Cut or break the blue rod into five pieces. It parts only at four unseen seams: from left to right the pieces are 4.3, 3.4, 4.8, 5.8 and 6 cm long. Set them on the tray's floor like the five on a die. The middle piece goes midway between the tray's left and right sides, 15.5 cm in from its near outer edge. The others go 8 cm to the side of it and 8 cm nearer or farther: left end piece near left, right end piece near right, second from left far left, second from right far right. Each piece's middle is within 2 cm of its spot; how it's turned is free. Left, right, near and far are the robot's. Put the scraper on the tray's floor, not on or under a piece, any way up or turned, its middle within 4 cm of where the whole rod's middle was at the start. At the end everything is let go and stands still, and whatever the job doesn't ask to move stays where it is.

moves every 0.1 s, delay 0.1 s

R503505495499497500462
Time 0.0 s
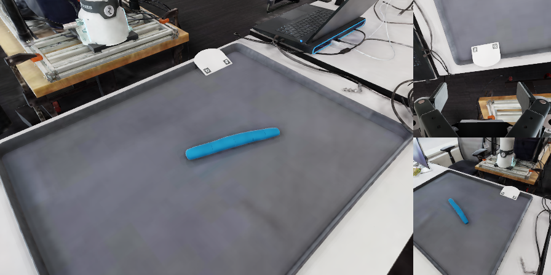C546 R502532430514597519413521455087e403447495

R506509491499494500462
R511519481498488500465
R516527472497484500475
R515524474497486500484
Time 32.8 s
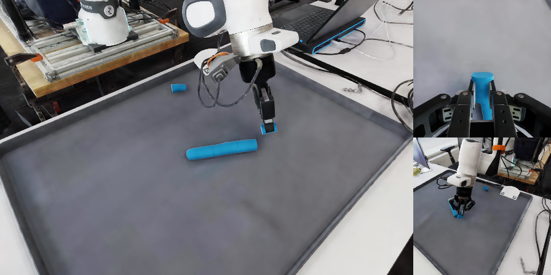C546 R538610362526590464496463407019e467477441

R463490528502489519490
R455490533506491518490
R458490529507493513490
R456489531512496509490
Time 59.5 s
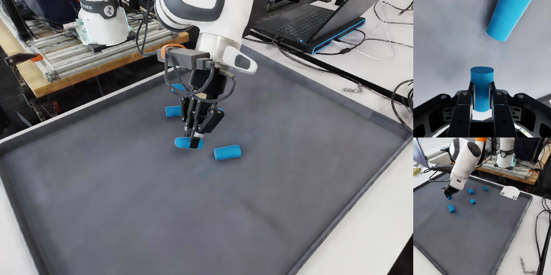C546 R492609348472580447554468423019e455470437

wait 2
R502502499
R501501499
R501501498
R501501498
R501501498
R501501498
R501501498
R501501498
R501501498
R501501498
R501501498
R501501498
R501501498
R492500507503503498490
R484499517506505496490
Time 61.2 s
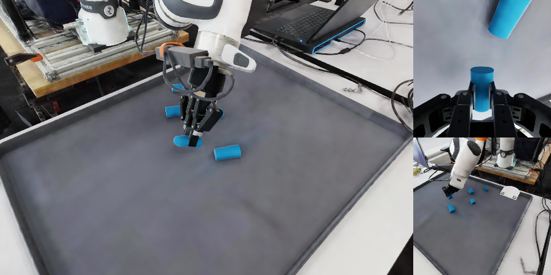C546 R491608348472581448554468422019e454470437

R473498527509507494490
R466496536512508492490
R465493541513507490490
R464491544513507489490
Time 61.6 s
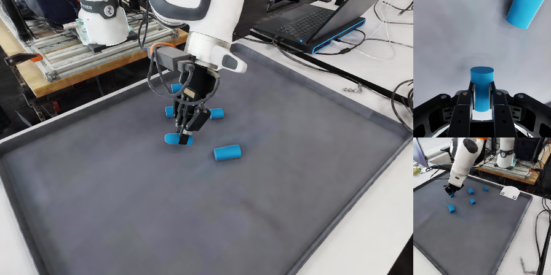C546 R485610353471585456545472415019e451468437

R464490547513507489490
R464491548513507489490
R465491549512507488490
R465491549512507488490
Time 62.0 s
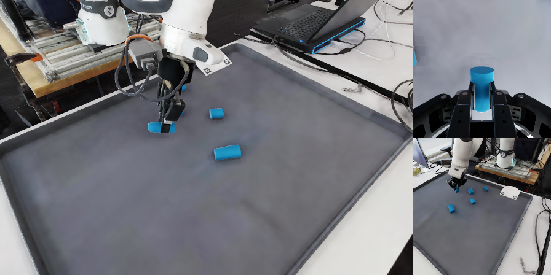C546 R474610363475592471534480408019e443462439

R465491548512507488490
R465491548512507488490
R466491547511508488490
R467491545510507489490
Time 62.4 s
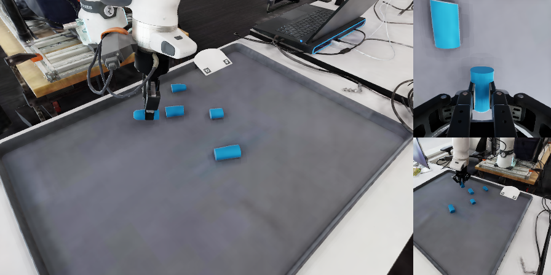C546 R464610374483597486523490403019e435457443

R476491534506504492490
R480497529504503493490
R484503525503503494490
R486507523503503494490
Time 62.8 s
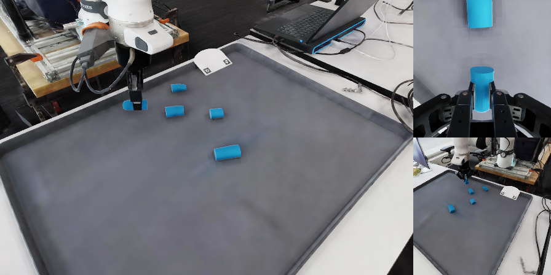C546 R456610383489599496515498401019e430454446

R487508520503502494490
R491505514501501495490
R495506509500500497490
R498508505
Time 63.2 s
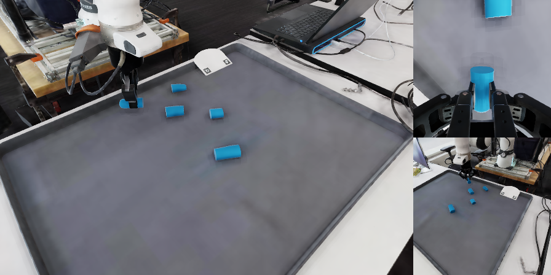C546 R453613388493600501512501401019e428454445

R500510504
R500511503499498498490
R500512502
R499511501
